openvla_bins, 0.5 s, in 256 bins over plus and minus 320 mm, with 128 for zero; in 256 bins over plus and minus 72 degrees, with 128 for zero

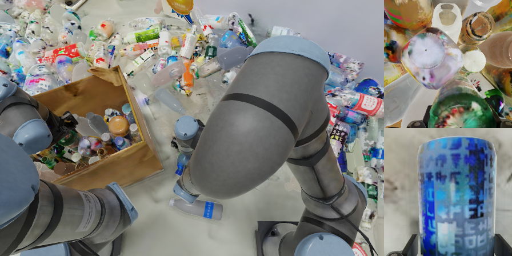R -16 116 963, 1 39 92, 89 41 -18, 87. L -450 31 789, 0 38 93, -73 63 -26, 64. Camera 961, 0 -38 -93

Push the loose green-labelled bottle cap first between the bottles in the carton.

128 128 128 128 128 128 243 128 128 128 128 128 128 89
